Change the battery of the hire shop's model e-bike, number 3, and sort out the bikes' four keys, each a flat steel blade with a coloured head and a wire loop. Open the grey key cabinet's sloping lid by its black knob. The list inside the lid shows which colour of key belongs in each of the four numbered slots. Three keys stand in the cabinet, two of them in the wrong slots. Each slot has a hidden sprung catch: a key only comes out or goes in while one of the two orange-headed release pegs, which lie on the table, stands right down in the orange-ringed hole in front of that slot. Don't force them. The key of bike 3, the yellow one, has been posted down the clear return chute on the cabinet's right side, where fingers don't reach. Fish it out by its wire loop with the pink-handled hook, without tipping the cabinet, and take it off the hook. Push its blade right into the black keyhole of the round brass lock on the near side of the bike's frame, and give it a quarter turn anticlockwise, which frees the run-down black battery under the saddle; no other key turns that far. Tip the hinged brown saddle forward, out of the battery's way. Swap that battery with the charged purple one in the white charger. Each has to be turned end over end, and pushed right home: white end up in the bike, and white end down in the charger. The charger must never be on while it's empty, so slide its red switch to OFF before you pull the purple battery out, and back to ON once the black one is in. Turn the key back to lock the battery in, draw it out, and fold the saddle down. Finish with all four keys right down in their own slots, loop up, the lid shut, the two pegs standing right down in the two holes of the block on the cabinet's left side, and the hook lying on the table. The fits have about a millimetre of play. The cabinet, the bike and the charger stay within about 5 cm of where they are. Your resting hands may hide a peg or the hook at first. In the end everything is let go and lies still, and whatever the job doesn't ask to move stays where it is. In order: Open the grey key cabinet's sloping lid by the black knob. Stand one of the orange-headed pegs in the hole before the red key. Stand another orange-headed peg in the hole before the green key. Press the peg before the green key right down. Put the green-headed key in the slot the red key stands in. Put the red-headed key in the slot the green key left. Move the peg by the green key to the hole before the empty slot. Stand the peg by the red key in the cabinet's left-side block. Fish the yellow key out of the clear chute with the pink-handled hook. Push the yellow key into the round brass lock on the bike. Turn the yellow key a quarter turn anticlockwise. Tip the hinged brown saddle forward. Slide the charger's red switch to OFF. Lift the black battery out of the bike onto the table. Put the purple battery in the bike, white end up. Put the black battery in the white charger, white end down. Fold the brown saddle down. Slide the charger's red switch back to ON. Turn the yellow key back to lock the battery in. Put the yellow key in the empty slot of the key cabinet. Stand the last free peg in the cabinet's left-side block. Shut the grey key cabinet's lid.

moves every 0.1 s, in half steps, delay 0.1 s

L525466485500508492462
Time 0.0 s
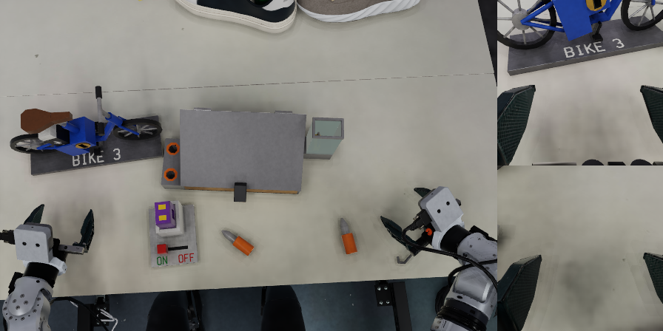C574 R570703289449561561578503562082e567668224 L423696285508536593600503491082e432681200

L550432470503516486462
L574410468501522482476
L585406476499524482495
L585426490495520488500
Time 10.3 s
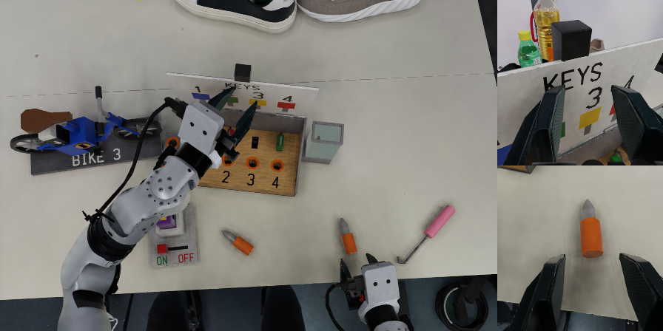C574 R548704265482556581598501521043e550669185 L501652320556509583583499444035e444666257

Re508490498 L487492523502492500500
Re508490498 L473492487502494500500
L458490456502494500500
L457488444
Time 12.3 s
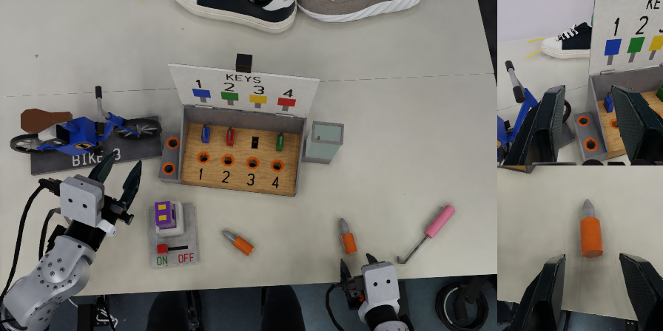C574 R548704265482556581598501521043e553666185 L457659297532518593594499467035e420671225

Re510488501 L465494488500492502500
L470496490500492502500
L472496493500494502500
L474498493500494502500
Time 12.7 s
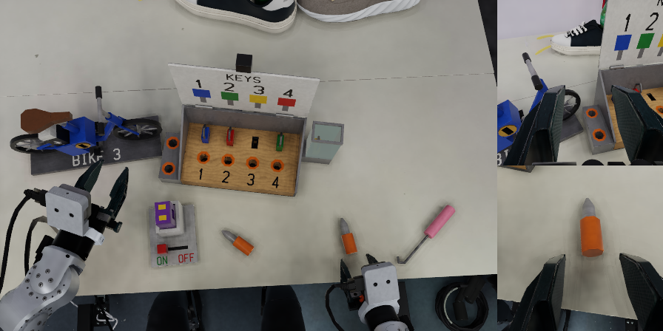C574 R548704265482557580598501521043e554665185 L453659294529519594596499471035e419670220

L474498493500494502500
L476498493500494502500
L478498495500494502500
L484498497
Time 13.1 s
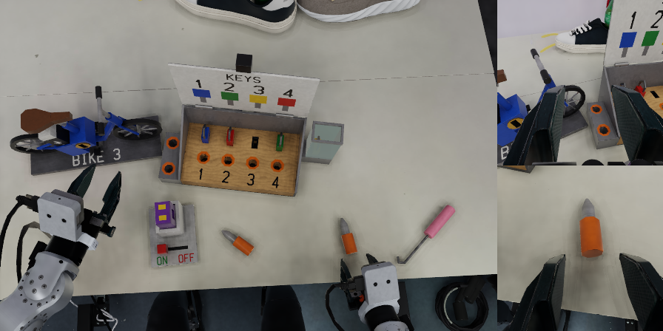C574 R548704265482557581598501521043e554665185 L450659293527519594596499472035e419670218

L488498499
L490498501
L490500501
L490500501
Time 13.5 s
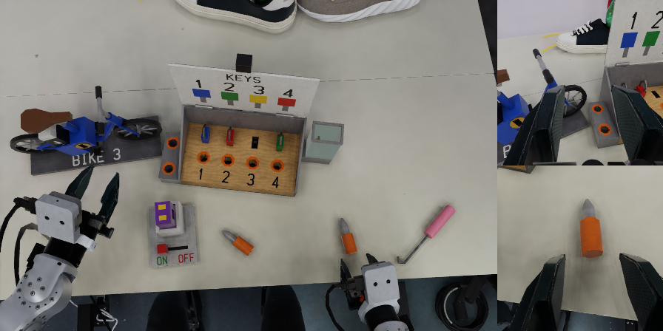C574 R548704265482556581598501521043e554665185 L450659292527519595596500473035e419670217

L490500501
L492500502
L496500502
hold
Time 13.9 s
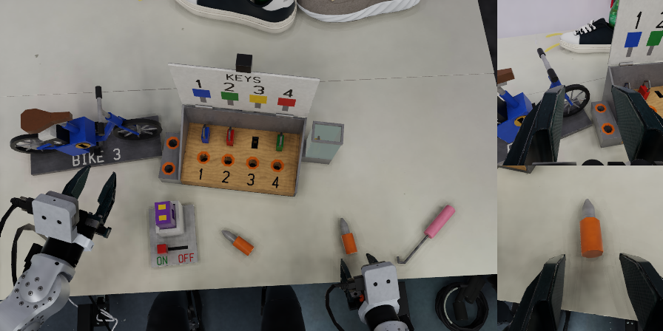C574 R548704265482557581598501521043e554665185 L449659292525519595597500474035e419670217

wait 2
R497510514500496500500
R494522530
R494532538500494498500
R494538538498494498500
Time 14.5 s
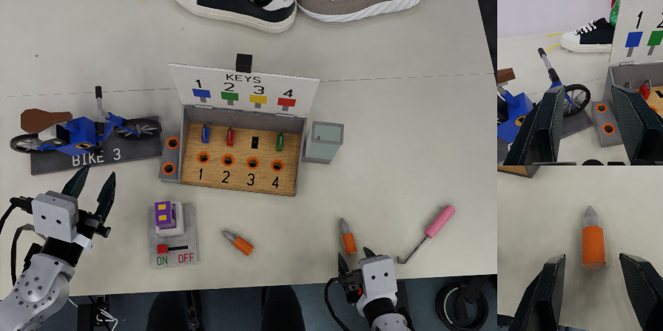C574 R547705268480555581597501523043e555668188 L448659292525519595597500474035e419670217

R499528520498496498500
R500514508
R502504500500498498460
R500502500498498498460
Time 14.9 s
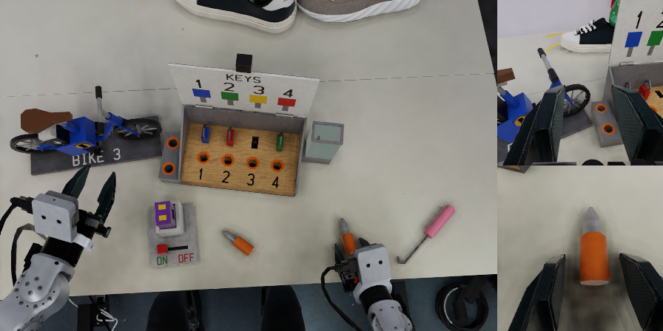C574 R547709272479556580597501525036e556671192 L448659292525519595597500474035e419670217

R500502500498500498472
R500502500498500500481
R500502500500500500481
R500502500500500500481
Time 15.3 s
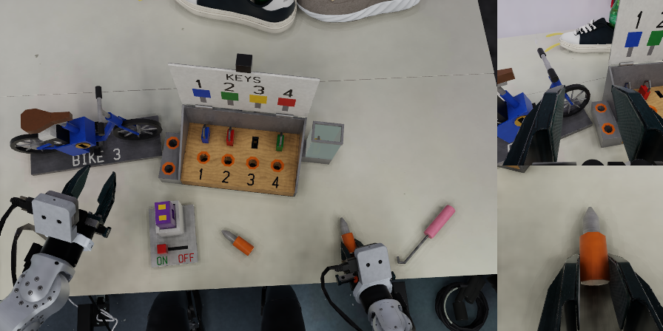C574 R547709272479556580597500525020e557671192 L448659292525519595597500474035e419670217

R496470504502494494490
R492438508505490490490
R483438515511480485490
R477452525519472479490
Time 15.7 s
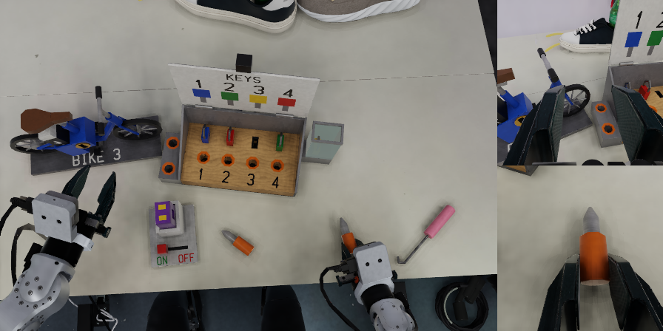C574 R546705272478557579595496530020e558669193 L448659292525519595597500474035e419670217

R477472527521468475490
R473476529523466473490
R473480527521468473490
R475482525519468471490
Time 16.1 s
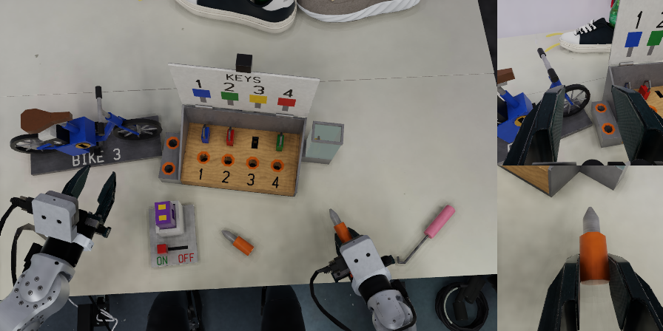C574 R542700276471553580587480545020e562667196 L448659292525519595597500474035e419670217

R475482523519466471490
R473482523521466471490
R473484523521466473490
R471482523521466473490
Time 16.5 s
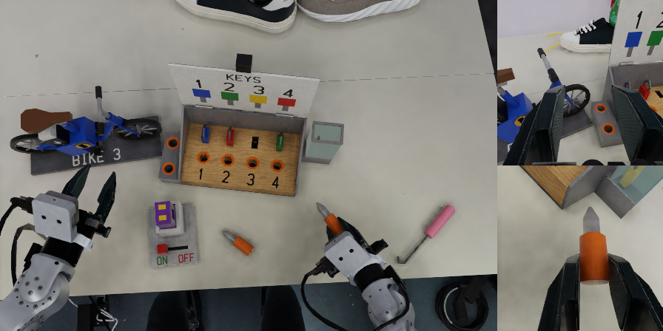C574 R538698280464550578571461558020e565666200 L448659292525519595597500474035e419670217

R473484523519468471490
R473482521519468471490
R473484521519468471490
R473484521521466473490
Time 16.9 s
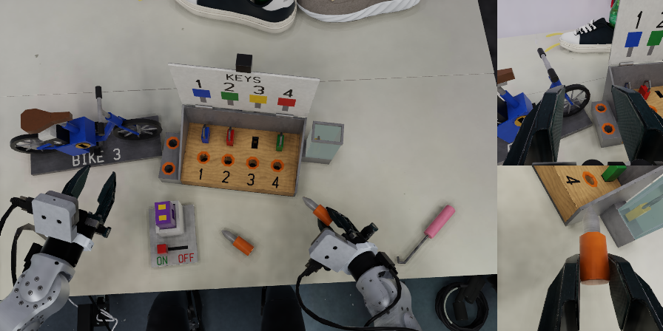C574 R534696284457549576551444565020e567665206 L448659292525519595597500474035e419670217

R471486521521466473490
R473486521519466471490
R471486521519468471490
R473488519519468471490
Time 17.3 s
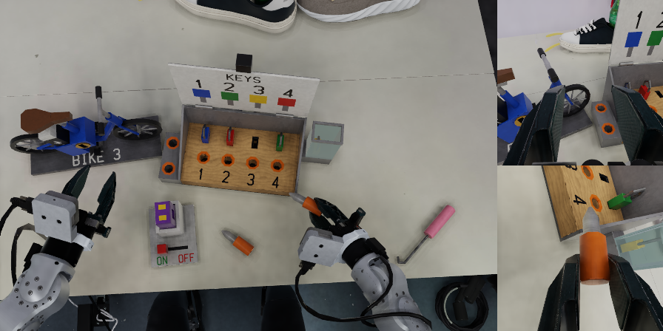C574 R529694287450549572527430566020e569663212 L448659292525519595597500474035e419670217

R473490519519468471490
R475488519519466471490
R475488519519468471490
R475490519518468471490
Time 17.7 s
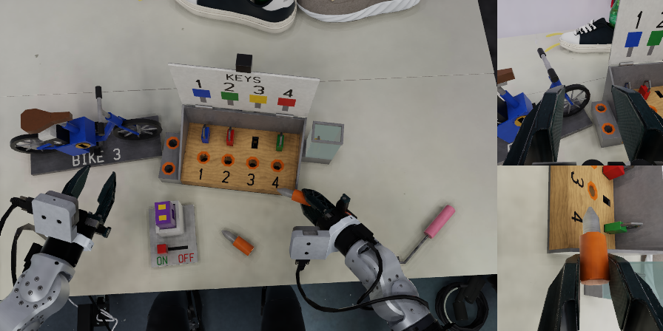C574 R524692291445550567502420561020e570662219 L448659292525519595597500474035e419670217

R475488519520468469490
R475490519520468469490
R475490517520468469490
R477490519518468469490
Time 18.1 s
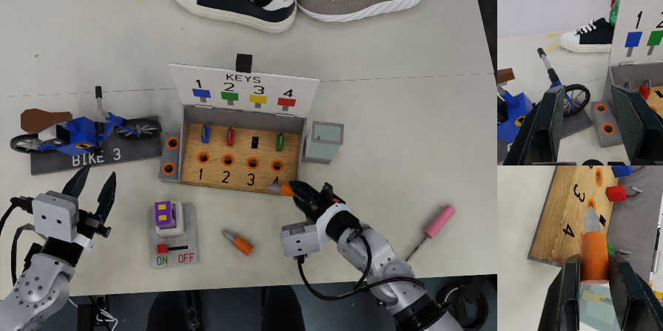C574 R519691294442553562477416550020e570661226 L448659292525519595597500474035e419670217

R477490517518470469490
R479488519520470469490
R477488517520470469490
R477488517519468471490
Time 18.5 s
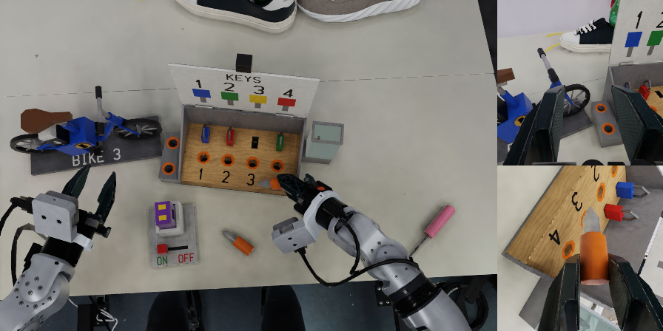C574 R515689297441558556453419534020e568660233 L448659292525519595597500474035e419670217

R475490517518468471490
R477490519518470471490
R477490517518470469490
R477488517520470469490
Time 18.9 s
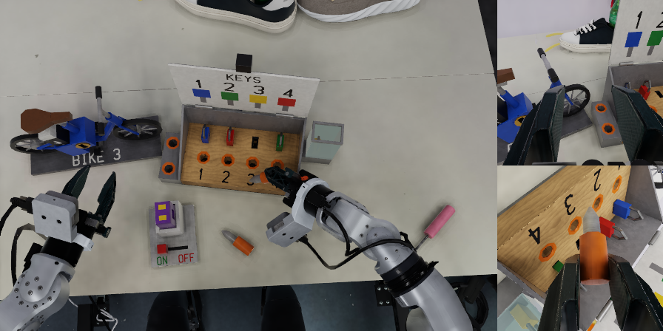C574 R510688300441563551434426515020e566659240 L448659292525519595597500474035e419670217

R477488517520470469490
R477488519519470471490
R477488519518470471490
R477488519518470469490
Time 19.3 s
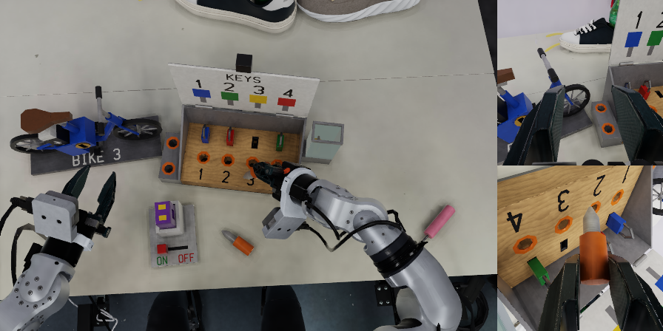C574 R506687302444568547421439494020e562657247 L448659292525519595597500474035e419670217

R477492517518470469490
R479492519520472469490
R477492519520470469490
R477492519518470469490
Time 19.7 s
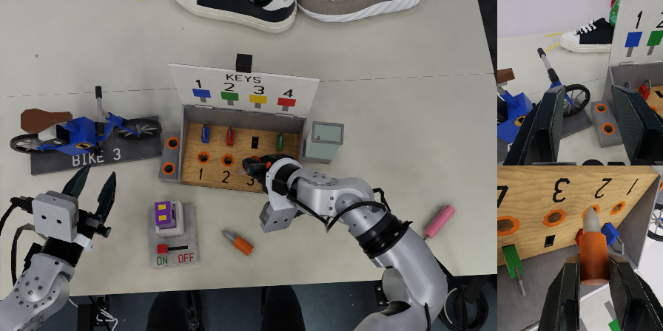C574 R501687304449574544414456473020e557655254 L448659292525519595597500474035e419670217

R477492519518470469490
R479496517518472469490
R481494517518474471490
R483492517515478475490
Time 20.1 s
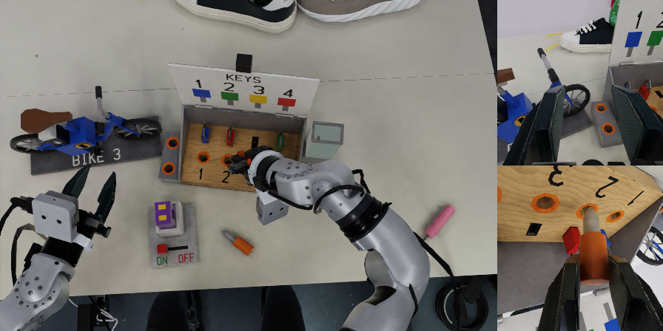C574 R496687306454578542415475454020e551652260 L448659292525519595597500474035e419670217

R485492515513482479490
R493490514509490486490
R491488512509490488490
R487486513509488486490
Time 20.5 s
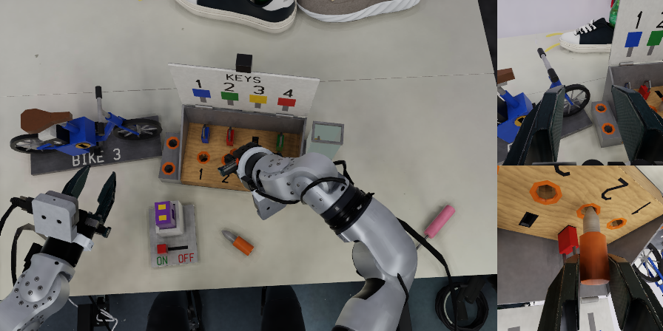C574 R494688308460581542418488444020e546650263 L448659292525519595597500474035e419670217

R483486513511484485490
R487486513511486485490
R493486512508492490490
R495484510506498496490
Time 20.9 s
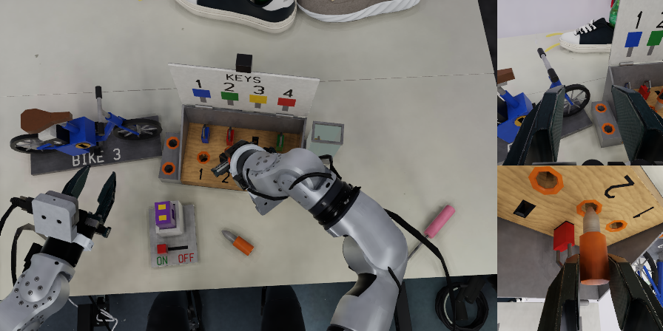C574 R492688309463583542422497437020e543649264 L448659292525519595597500474035e419670217

R496482508
R496480508
R496482508
R494482508
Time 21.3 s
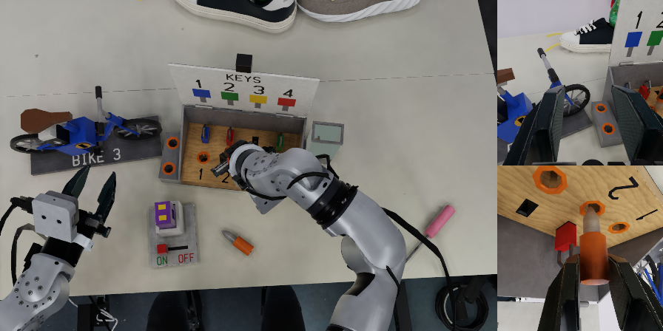C574 R492688309465583543422499437020e543648265 L448659292525519595597500474035e419670217

R496484506
R498488504
R498492502
hold
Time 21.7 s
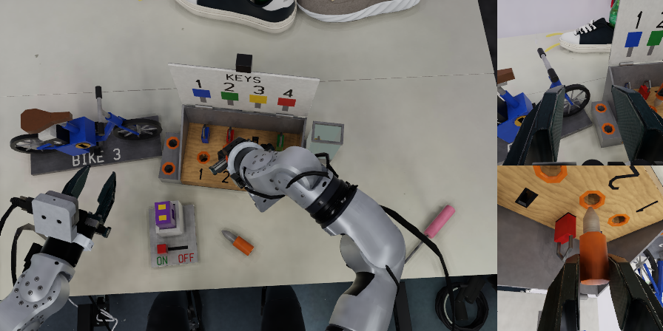C574 R492687310464582544423500437020e542648265 L448659292525519595597500474035e419670217

hold
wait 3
R500508498496500500490
R498514498494500498490
R498530498
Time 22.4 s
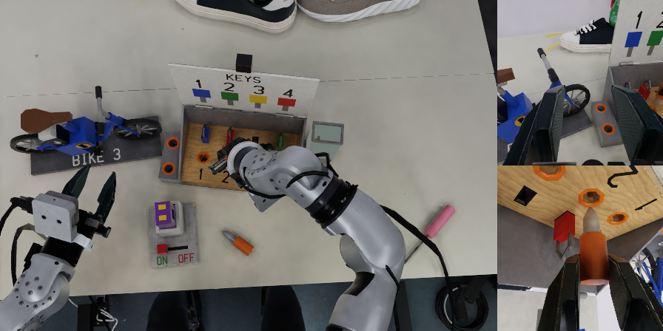C574 R491687310464583543422499437020e542648265 L448659292525519595597500474035e419670217

R500538500
R502536500
R502532502
R502528500
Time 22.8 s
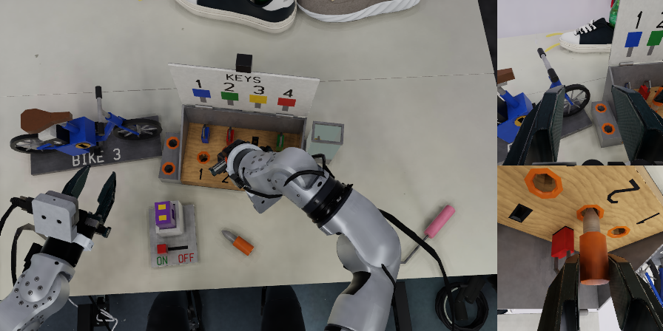C574 R491691310464584542422498437020e541650265 L448659292525519595597500474035e419670217

R500528500
R502526498
R504528498
R504528496
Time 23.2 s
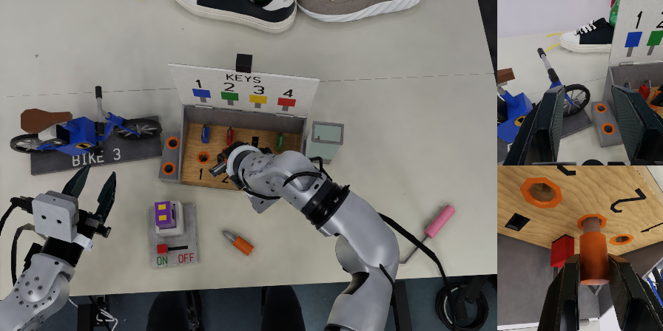C574 R491694310464583543422498437020e541651265 L448659292525519595597500474035e419670217

R504528496
R504522496
R504516496
R504512496
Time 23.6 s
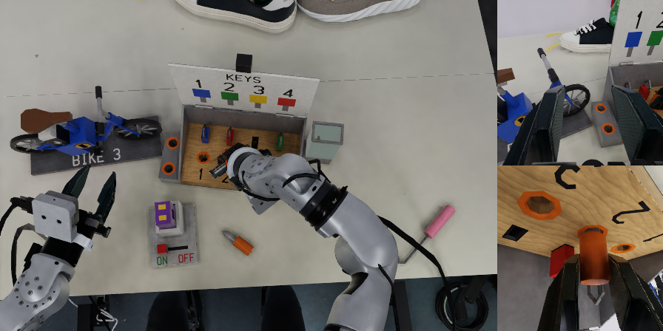C574 R491696310464583543422498437020e541653264 L448659292525519595597500474035e419670217

R504512496
R504512496
R504512496
R504510498
R502508498
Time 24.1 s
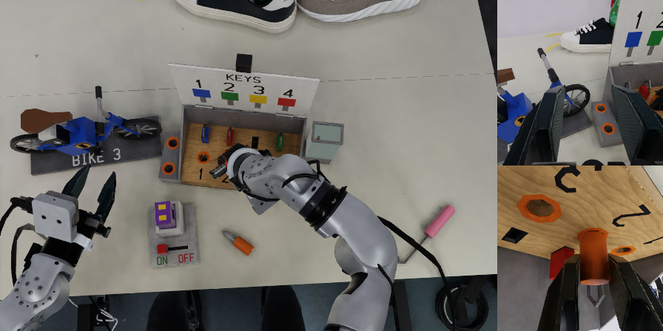C574 R491697310464583543422498437020e541653264 L448659292525519595597500474035e419670217

R504506498
R502504496
R500504496
R502504498
R502504498
R500504498
R500504498
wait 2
R500504498
R500504498
hold
R500506498
R500510498
R500510498
R502510498
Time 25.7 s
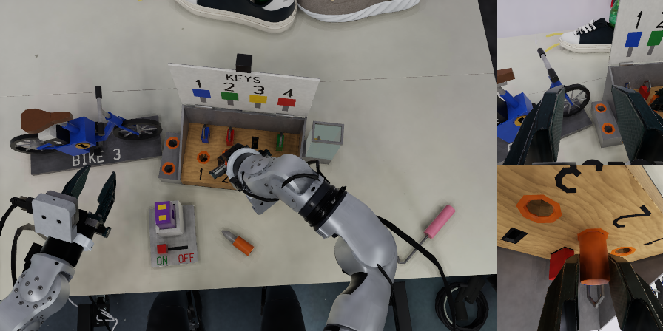C574 R491697310464583543422499437020e541653264 L448659292526519595597500474035e419670217

R500510496
R500508496
R500508496
R500510496
R502510498
R502510498
R502510496
R500508496
R500508496
R502510498
R502510498
R502506496
R500502496
R500502496498500500514
R502504498500500498508
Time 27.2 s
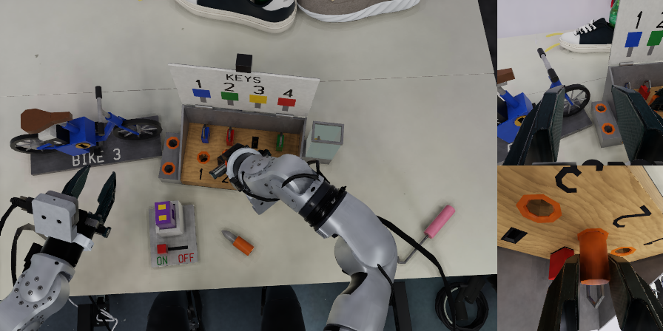C574 R491697310464583543423499437020e541653264 L448659292526519595597500474035e419670217

R502502498500500500505
R494488508504500504500
R490484507504500506500
R494486508504500504500
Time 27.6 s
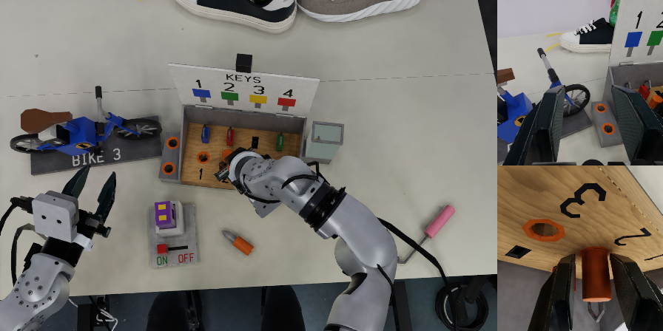C574 R492700309466585541423499437027e542653264 L448659292526519595597500474035e419670217

R511458487
R526432465
R525448433496490500500
R518480419494484496500
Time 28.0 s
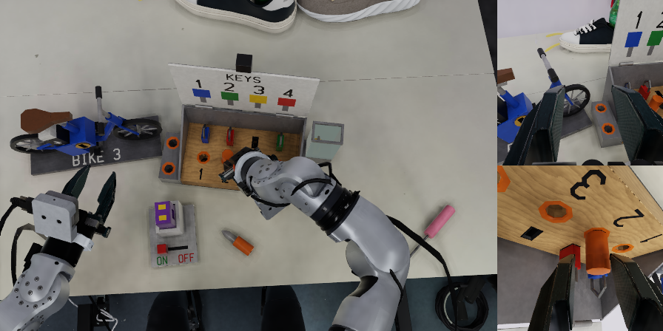C574 R496693306466584543422500437027e546651263 L448659292526519595597500474035e419670217

R510502420492480496500
R512508423492482496500
R510514420492480496500
R512516425492482496500
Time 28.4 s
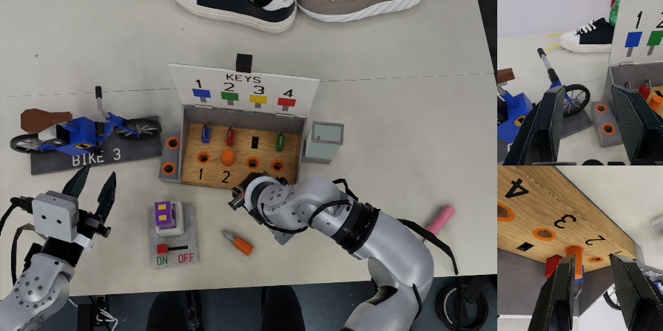C574 R499692294465586536428500430027e552650259 L448659292526519595597500474035e419670217

R508518424492482496500
R512520427494484496500
R512522428494484496500
R506514452496490498500
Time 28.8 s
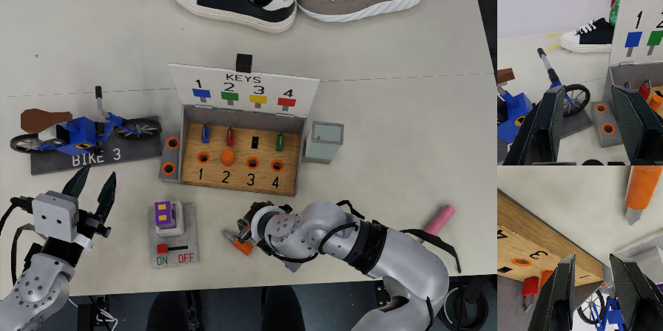C574 R501695281464589529436500423027e557652255 L448659292526519595597500474035e419670217

R504514462496492498515
R506516466496494498515
R508520466494494496509
R507516472496494496500
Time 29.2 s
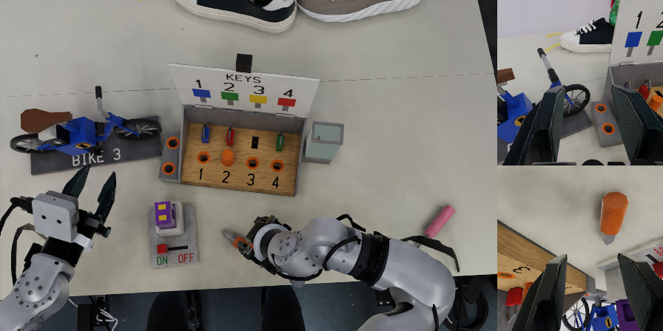C574 R501697274463589526440499420041e559653253 L448659292526519595597500474035e419670217

R507516476496496496500
R507516476496496496500
R507516478
R509516478496496498500
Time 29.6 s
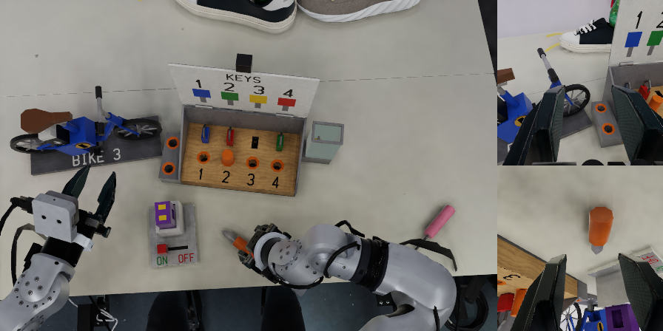C574 R502699271464590525443499418041e560654252 L448659292526519595597500474035e419670217

R509516478496496498500
R507514484
R505508488
R504508492
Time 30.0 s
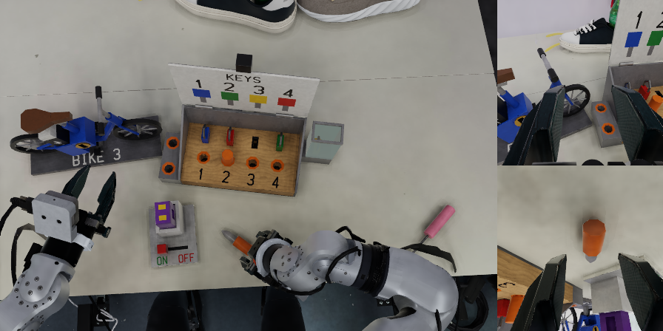C574 R502700269464590524444499417041e560654251 L448659292526519595597500474035e419670217

R504506494
R504506494
R502506494
R502506494
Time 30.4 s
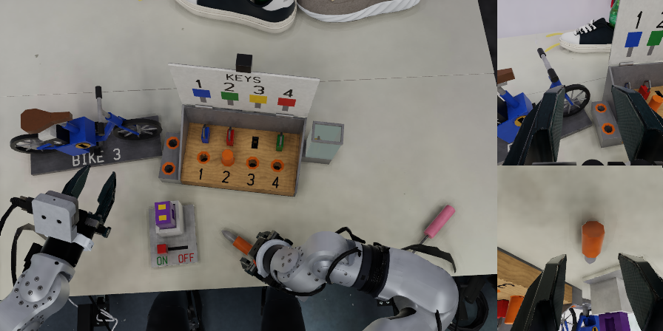C574 R503700268464590523444499417041e560654250 L448659292526519595597500474035e419670217

R502504496
R502502496
hold
hold
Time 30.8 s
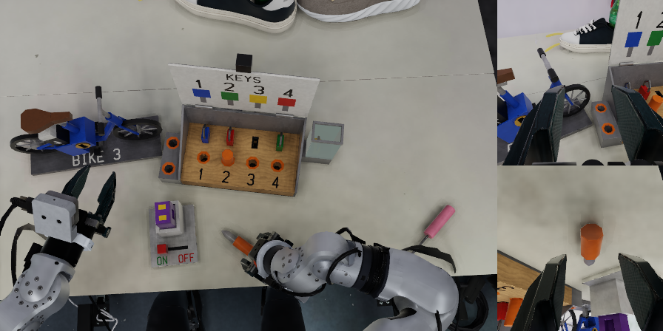C574 R503701268464590523444499417041e560655250 L448659292526519595597500474035e419670217

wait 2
R492518506
R483536511
R481548517500500498500
R483550521
R489532513
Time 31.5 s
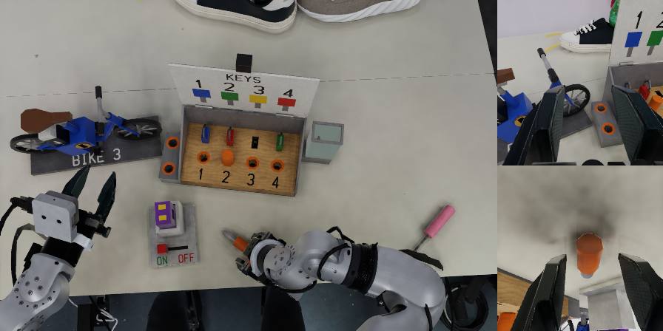C574 R500707269464591522445498417041e558659251 L448659292526519595597500474035e419670217

R496514508
R502506502500500498460
R502506500498500498460
R500506496496498498473
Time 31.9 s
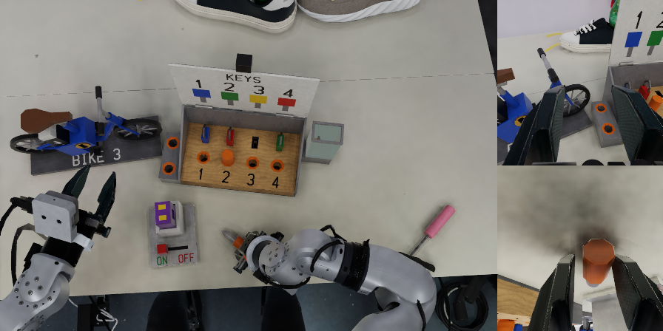C574 R499709271464590524444500417024e556661252 L448659292526519595597500474035e419670217

R500506496496498498481
R500504494498498500481
R498504494498500500481
R498472496494504504490
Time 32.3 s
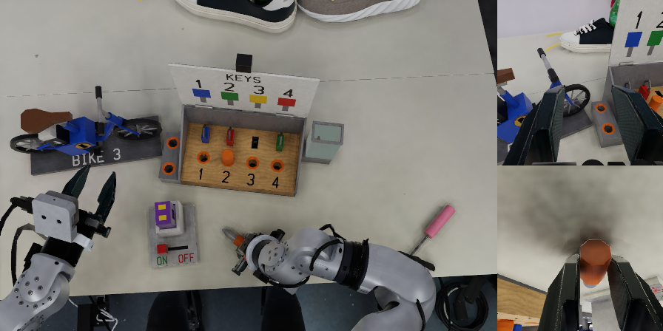C574 R499709271464590524445500417020e556661252 L448659292526519595597500474035e419670217

R502442500490510507490
R496440504483520517490
R492458510481528523490
R491474514479532527490
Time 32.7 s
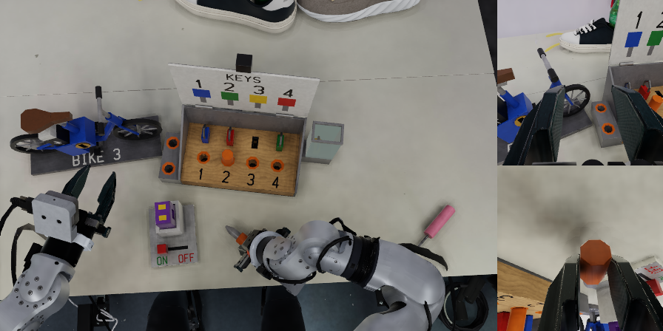C574 R500703271463591520439492421020e558657252 L448659292526519595597500474035e419670217

R495476520481534527490
R497476522481534527490
R495476524481534527490
R497476524481536527490
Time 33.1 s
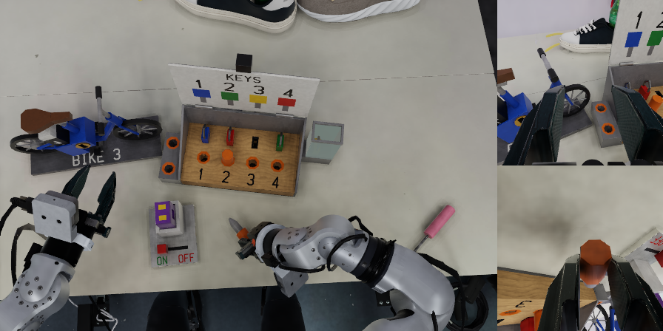C574 R500701273455588516427474437020e561657249 L448659292526519595597500474035e419670217

R497476524481536529490
R499474526482536529490
R497474526482534529490
R499474526482534529490
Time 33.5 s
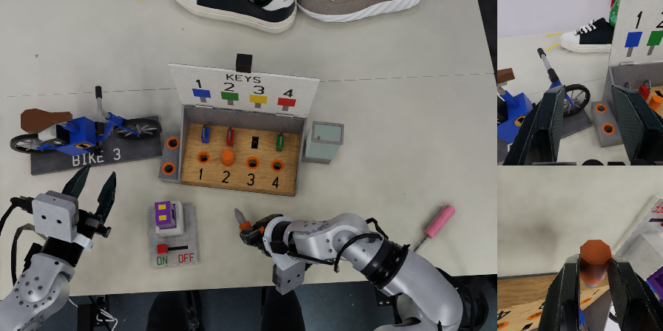C574 R501699276446582515421456457020e563657246 L448659292526519595597500474035e419670217

R499474526482534529490
R501474526482534529490
R501474528482534529490
R501474526482536529490
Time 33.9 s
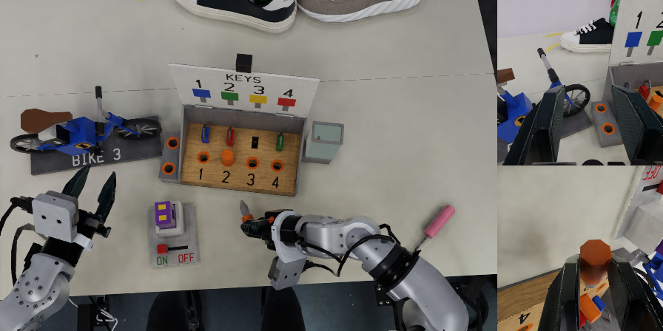C574 R501697278437576517423440479020e565658243 L448659292526519595597500474035e419670217

R501474528482536529490
R503474528483536527490
R503474528482534529490
R505474528482534529490
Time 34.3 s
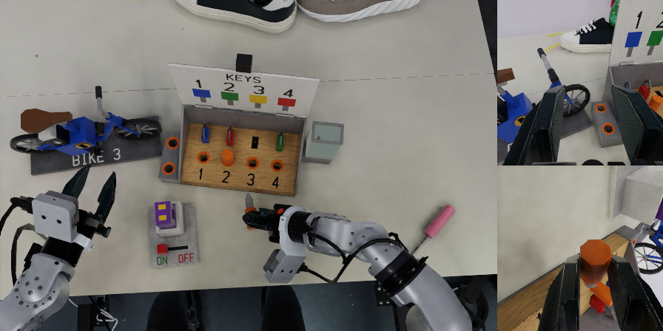C574 R502695281430568522430428502020e566659240 L448659292526519595597500474035e419670217

R505474528482534529490
R507474528483536527490
R507476528483536527490
R507474528482534529490
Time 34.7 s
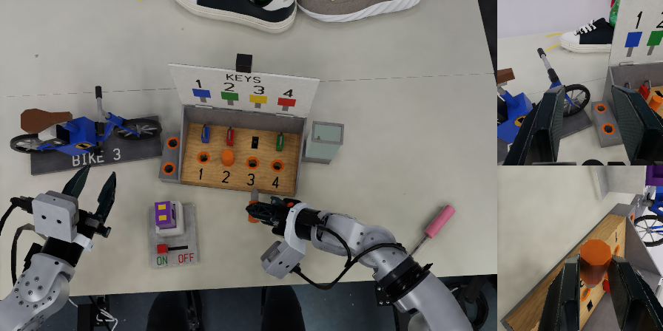C574 R503694284426561528444421525020e567660238 L448659292526519595597500474035e419670217

R505472528482534529490
R505474528482534529490
R505476526482534529490
R503476524484532529490
